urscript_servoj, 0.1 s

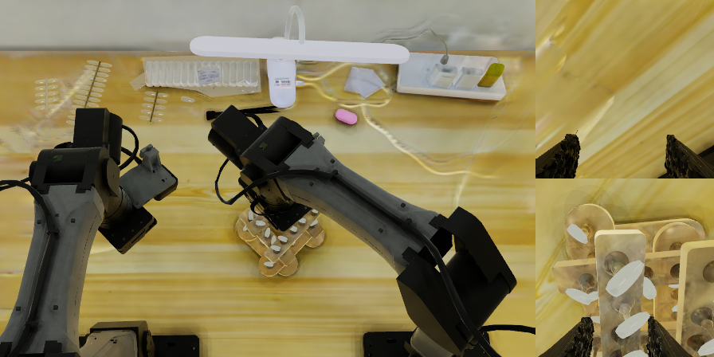R joints 46 103 79 -66 0 96, 222 5 97, -1 -1 -100, -77 -63 2, 35. L joints 1 74 55 -72 0 46, 196 234 112, -1 0 -100, -71 -71 1, 54. Camera 1 22 967, 30 0 -96, -1 -100 0
servoj([0.8034, 1.7959, 1.3706, -1.1582, -0.0025, 1.6824]) # right
rq_move(159) # right
servoj([0.0176, 1.2931, 0.9662, -1.2510, 0.0010, 0.7957]) # left
rq_move(109) # left

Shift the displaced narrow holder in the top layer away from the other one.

servoj([0.8057, 1.7959, 1.3698, -1.1553, -0.0027, 1.6760]) # right
rq_move(220) # right
rq_move(108) # left
